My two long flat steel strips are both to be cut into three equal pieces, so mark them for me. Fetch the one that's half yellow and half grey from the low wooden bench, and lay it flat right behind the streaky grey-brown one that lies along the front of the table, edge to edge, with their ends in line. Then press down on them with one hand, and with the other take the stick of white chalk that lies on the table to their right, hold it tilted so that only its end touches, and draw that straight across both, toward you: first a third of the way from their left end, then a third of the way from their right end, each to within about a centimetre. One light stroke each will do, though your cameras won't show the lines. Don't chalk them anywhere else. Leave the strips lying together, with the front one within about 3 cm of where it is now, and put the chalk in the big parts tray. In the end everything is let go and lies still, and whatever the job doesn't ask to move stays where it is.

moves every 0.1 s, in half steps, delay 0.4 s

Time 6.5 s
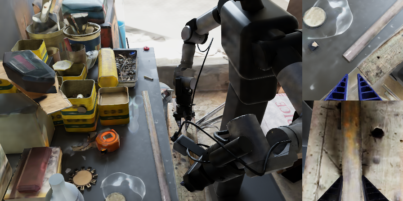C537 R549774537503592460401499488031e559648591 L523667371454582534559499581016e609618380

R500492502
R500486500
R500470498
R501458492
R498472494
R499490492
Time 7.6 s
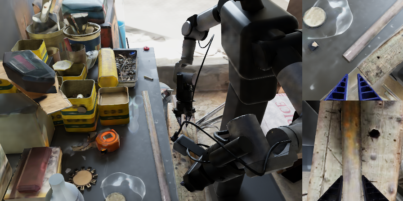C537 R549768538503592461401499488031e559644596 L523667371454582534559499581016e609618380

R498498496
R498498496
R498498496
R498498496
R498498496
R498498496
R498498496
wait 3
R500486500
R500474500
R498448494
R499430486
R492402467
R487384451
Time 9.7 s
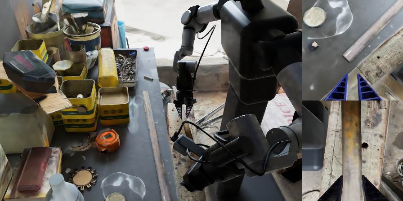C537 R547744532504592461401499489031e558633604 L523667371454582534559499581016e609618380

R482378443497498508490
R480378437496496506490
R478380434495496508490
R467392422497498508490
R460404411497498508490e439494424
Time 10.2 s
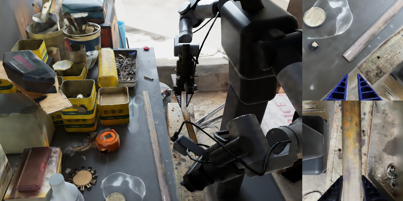C537 R543710517500592460401495489031e550624603 L523667371454582534559499581016e609618380

R445426396495498508490e442504408
R437446392496498506490
R431470387498500506490
R427486387500500506490
R427498389500500506490
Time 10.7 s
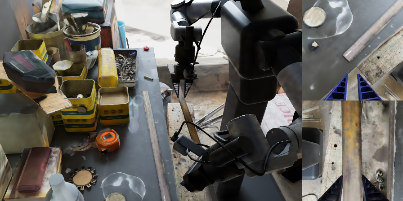C537 R535685497496591458401490487031e537619588 L523667371454582534559499581016e609618380

R425502391500500506490e487508389
R425506391e497506388
R423506393498502502490
R419518419
R420532443
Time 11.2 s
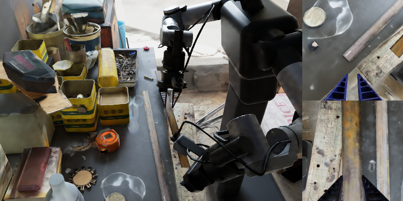C537 R519682471493590457402486486031e529619564 L523667371454582534559499581016e609618380

R430538473
R443534486
R460524495
R476514496
R490504497
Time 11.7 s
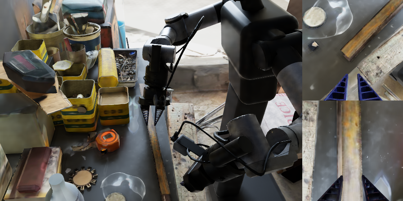C537 R500687450492590456402484486031e530620540 L523667371454582534559499581016e609618380

R498500496
R500498496
hold
hold
hold
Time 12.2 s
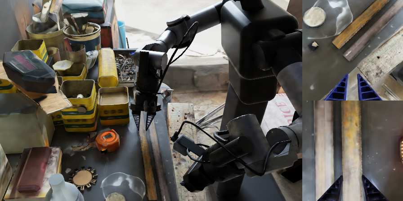C537 R493692449491590457402484487031e532620534 L523667371454582534559499581016e609618380

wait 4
R500504500
R500510500500500502490
R502514502
R504512502
R500508502
R500508502e496490502
R500510504e496490502
R495506508
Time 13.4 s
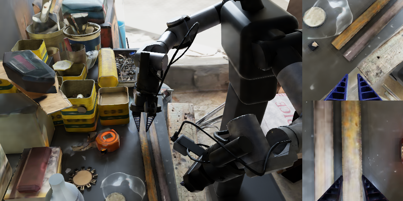C537 R493693449491589456402483487031e532621534 L523667371454582534559499581016e609618380

R496504506
R498504504
R498506504
R498506504
R500508504
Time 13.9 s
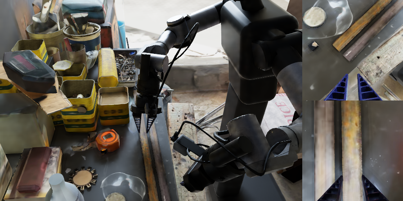C537 R494694448491589456402483486031e532620534 L523667371454582534559499581016e609618380

R500508502
R500508502e496488500
R500506502e496486500
R494504506
R495506508
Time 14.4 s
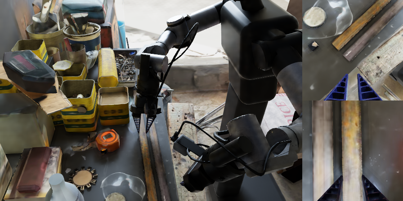C537 R493695449490589456402483487031e532620534 L523667371454582534559499581016e609618380

R498506506
R498506504
R498506504
R500508504
R500510506
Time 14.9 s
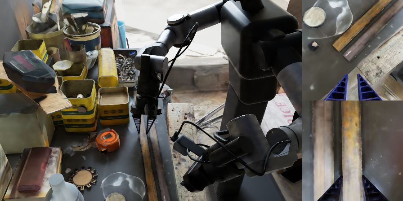C537 R494696448491589456402483487031e532619533 L523667371454582534559499581016e609618380

R500500500
hold
hold
hold
R498502504500500500514
R496500502500500500505
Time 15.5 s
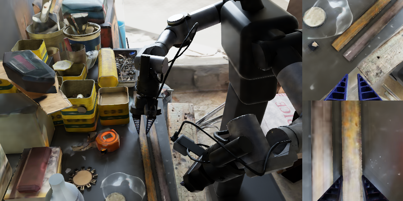C537 R493696448490589456402483487031e532619533 L523667371454582534559499581016e609618380

R496494502500502498505
R498490504
R512492505497510492522
R519498509493518484522
R521506511493520482534
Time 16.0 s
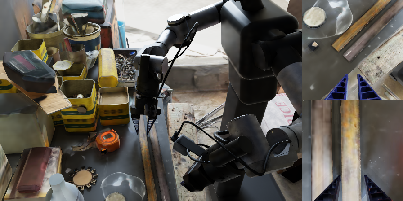C537 R493695448490589456402483487037e531618533 L523667371454582534559499581016e609618380

R521510511493520484523
R515508509495512490513
R510510507497508492513e495498516
R510510505497510492512e495496512
R503510510500506496507
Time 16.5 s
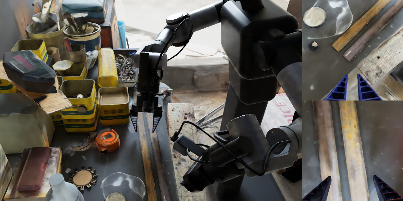C537 R496693448494588452400493500073e531619536 L523667371454582534559499581016e609618380

R501512508
R502516506
R502514504
R508510503500500500491
R512508505500500500491
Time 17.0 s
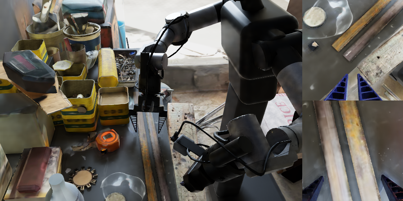C537 R498694449496586450400499507091e530619540 L523667371454582534559499581016e609618380

R510508507502500498494
R502506506502500500477
R502506506502500500478
R504506504500500498487
R502506506
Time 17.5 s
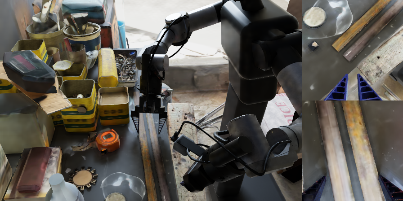C537 R499695449496586449400499507083e530620540 L523667371454582534559499581016e609618380

R502506506e498494502
R500506506
R502508506
R502506506
R502506506
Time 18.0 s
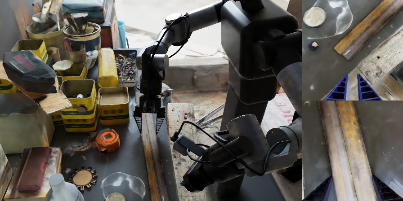C537 R499695449496586449400500507063e530620540 L523667371454582534559499581016e609618380

R502508506
R502508506
R502506506
R502506506
R502506506
R502508506
R502508506
R502506506
R502506506
R502506506
R502506506
R500506506
R500506506
R500506504
R500506506
R500506506502502500500
R502506506502506500500
R499506508502510500500
R499504508502510500500
R501504508502508500500
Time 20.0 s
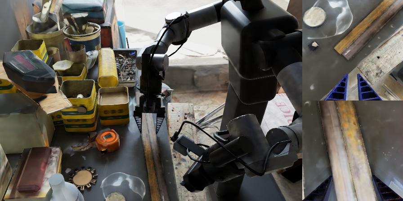C537 R499695449496586449400500508063e529619541 L523667371454582534559499581016e609618380

R501504508502504500506
R500506506
R500506504
R500504504
R498504504
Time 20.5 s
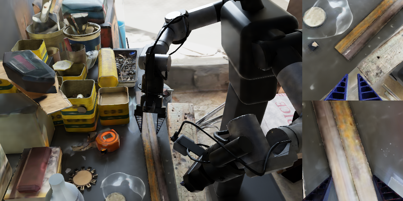C537 R500695449492586449401500515064e529619542 L523667371454582534559499581016e609618380

R498506504
R500506504
R500504504
R498504504502500500514 L498502502
R500502504502500500509 L496506504
R502494504502500500505 L491512507
R502482498 L489516511
R498462502 L487520513
R502444504 L485522515
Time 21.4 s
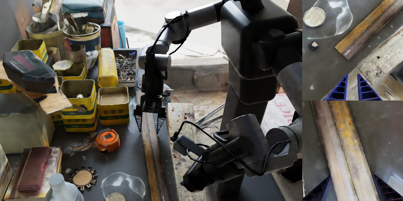C537 R499696450492586450401500515074e529618543 L523667371454582534559499581016e609619380

R502434530500520496500 L483522515
R502434556503538490500 L485522517e488524507
R501458580505544488491 L485522517e489526507
R502478586505548488491 L485520519
R502494594507550486489 L483520515500502502500
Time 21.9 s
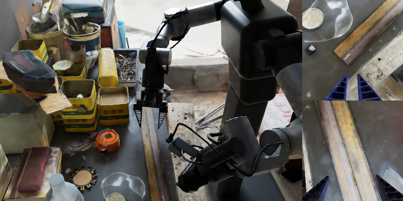C537 R500688452491587451402501519074e527614546 L520671373454582534559499581016e607621380

R504498594507550484493 L483522515
R502498596507550484490e508504563 L485522517
R500496596507550486493e512508563 L485522517
R502496594505552486491 L485524517
R500496594505552486494 L485524515
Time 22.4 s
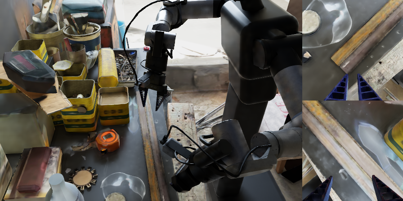C537 R499681477482591464424511564060e526607564 L516677377454582534559500580016e605625382

R500496594505552484490 L485524515
R500496594507552484493 L485524515
R500496596507552486491 L487524513
R502496596505552486494 L487524513
R502496596505552484493e525504550 L487526513
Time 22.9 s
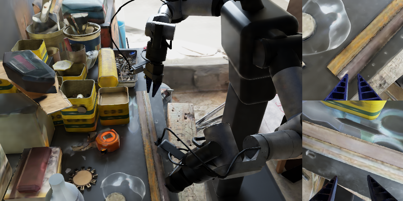C537 R499681500481595477460514591047e529607578 L513682381454582534560500580016e603628383

R500496594507552484495e525506544 L487526513
R498496594507554484500 L491524509
R496496598507554486500 L491522507
R494506596505554486500 L494518506
R492516596505554484500 L496514506
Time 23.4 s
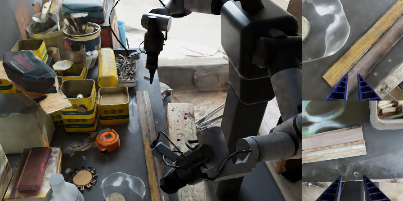C537 R499681526487599492509510599034e534605591 L509688384454582534559500580016e600631384

R489526579505538488500 L498510504
R484532565502522494500 L498508502
R487534545500510498500 L498504502
R488530535e509520509
R491520519e506518502
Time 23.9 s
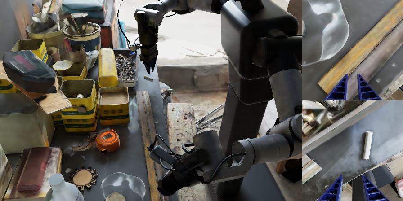C537 R498683551499600501553500585032e540604599 L508692385454582534559500581016e599633385

R493512510
R494504502
R496502498
R496500496
R496500496
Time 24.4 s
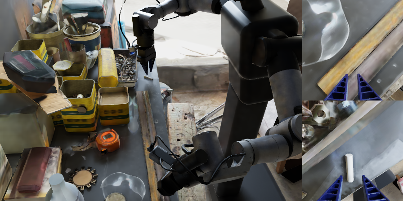C537 R496690561501600502559498581032e543607602 L508692385454582534559500580016e599633386

R498500496
R496500498
hold
R496498498
R498498498
R498500498
R496500498
R496498498
R496498498
R496498498
R496498498
R496498498
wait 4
L500500498
L500504498502502500500
L500506498
L502508500
L502504502
L502506502
L500506500
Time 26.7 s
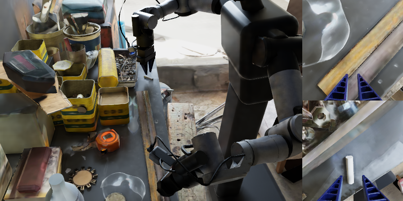C537 R495690561501600501559498581032e543607602 L507693385453581535560500580016e598634386

L500508500
L500506498
L502506500
L500506500
L502506500
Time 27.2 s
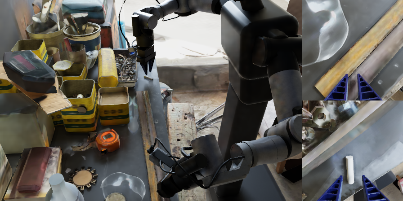C537 R495690561501600501559498581032e543607602 L507695385454581536560499580016e598634386

L502506498e502492496
L502506498e502492496
L506510496
L506510498
L506508498
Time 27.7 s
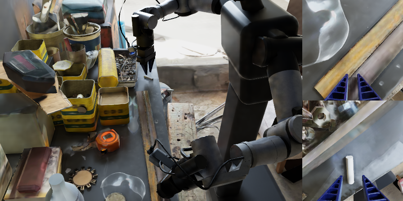C537 R495690561501600501559498581032e543607602 L507695385453581536560499580016e598635386

L506508498
R500514498 L508508499
R500528498500496500500 L508508499
R506536498 L508508499
R506534500 L508508499
R504526500 L508506499
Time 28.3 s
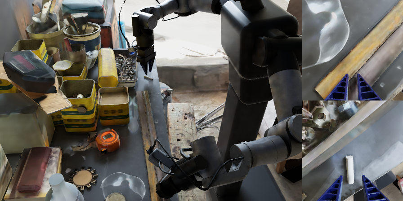C537 R495690561500600501559499581032e543608601 L507695385453581536560500580016e598634386

R504518502 L508506497
R504510502500500498492 L508506497
R504506502500498498492 L508508499
R504504500500500500489 L508508499
R504504498500500500492 L508510497
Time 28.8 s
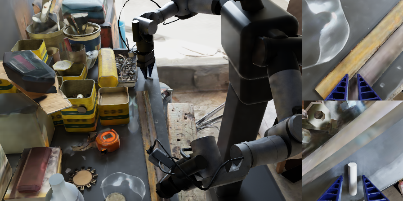C537 R495697560500600501558499582032e542611600 L506695385453581536560500580016e598634386

R504504500500500500477 L508510497
R504504502500500498480 L508510497
R504504500500500498489 L508510499
R504504502500500498490 L508508499
R504504500500500500490 L508510497
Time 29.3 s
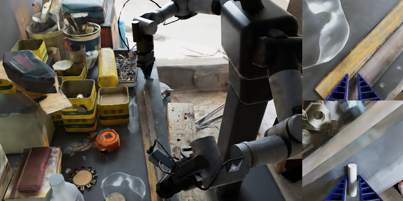C537 R495697560500600501557499582016e542611600 L506695385453580536560500580016e598634386

R504504500 L508510497
R506504502 L508510499
R506504502 L508510499
R506504502 L508510499
R506504502 L508510499
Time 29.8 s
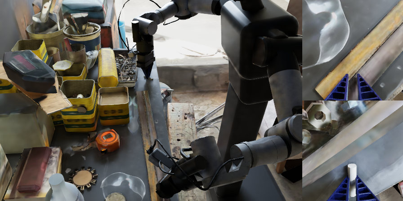C537 R495697560500600501557499582011e542611600 L506695385453580536560500580016e598634386

R506504502 L508510499
R506504502 L508510499
R506504502 L508510499
R508484501 L508508499
R512464501 L508508499
R511430483500492504490 L508508499
R514410465499482512490 L508510499
R512426415496460526490 L508510499
R510452378494444534490 L508510499
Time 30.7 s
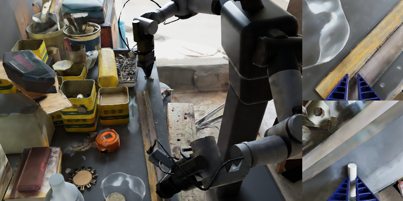C537 R496694560500600501557499582011e542609601 L506695385453580536560500580016e598634386

R512480352492438536490 L508510499
R508494352492438538490e473542458 L508510499
R512502352494438536490e471552448 L508508499
R514502355494440536490 L508508499
R512502354494440536490 L508508499
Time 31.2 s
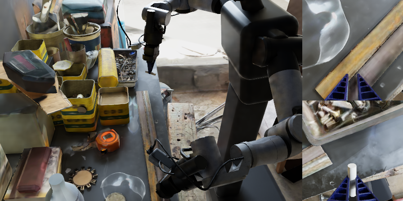C537 R497679540480598495528510595011e541605600 L506695385453580536560500580016e598634386

R514504355494438536490 L508508499
R512504354494440536490 L508508499
R511506356494440534490e490550435 L508508499
R507504358494440536490e494550435 L508508499
R507506360494444534490 L508508499
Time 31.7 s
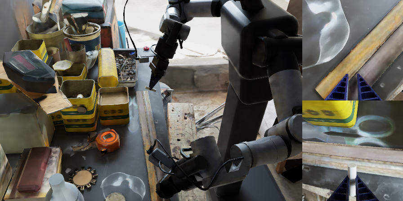C537 R498677501456585471469516594011e534615586 L506695385453580536560500580016e598634386

R507508360494442536490 L508508499
R505506360494442538490 L508508499
R501510364496444536490 L508508499
R499512362496444536490e498504414 L508508499
R484526385496464524490e506508410 L508508499
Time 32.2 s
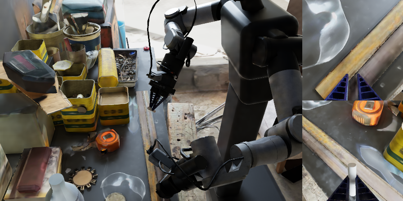C537 R501677458457564437417499556011e531624567 L506695385453580536560500580016e598634386

R472540408497484510490 L508508499
R466544440502494506490 L508508499
R464544464 L508508499
R471534484 L508508499
R480524493 L508508499
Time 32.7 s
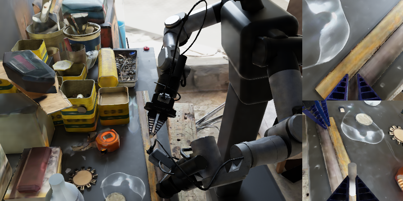C537 R502680427471552419404479521011e531626548 L506695385453580536560500580016e598634386

R490512499 L508508499
R498506502 L508508499
L508508499
L508508499
L508506499
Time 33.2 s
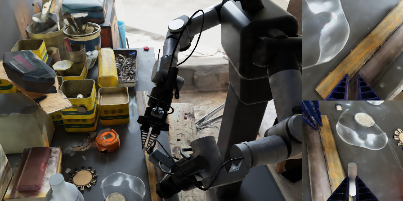C537 R496687419471551419405476519011e533625536 L506695385453580536560500580016e598634386

L508506499
L508508499
L508508497
L508508497
R502502500 L508510499
R504504500498500500490 L508510499
R504504500 L508510497
R502502498 L508510497
R500500498 L508510499
R500502498 L508510499
R500504498 L508510499
R500500500 L508510499
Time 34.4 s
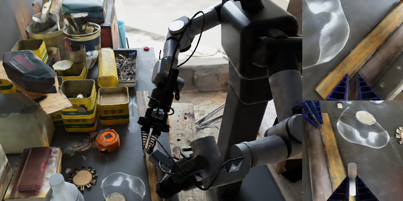C537 R496689420471551419405476519011e534626536 L506695385453580536560500580016e598634386

L508510499
L508510499
L508510499
R498502500 L508510499
L508508499
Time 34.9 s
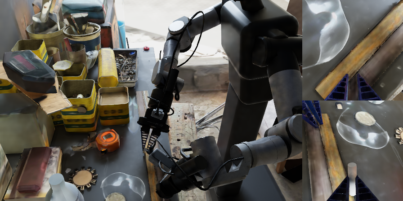C537 R496689419471551419405477519011e534627536 L506695385453580536560500580016e598634386

R506504500 L508508499
R514504501 L508508499
R522502501 L508508499
R524502504 L508510499
R526502504 L508510499
R528502504 L508510499
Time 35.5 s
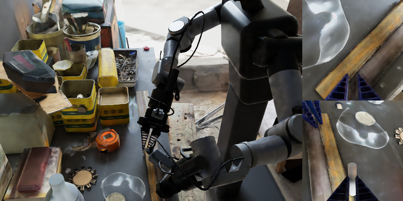C537 R497689419471551419405476519011e534628536 L506695385453580536560500580016e598634386

R528502504 L508510499
R526502504 L508510499
R526502504 L508510499
R524502504 L508510499
R516502501 L508508499
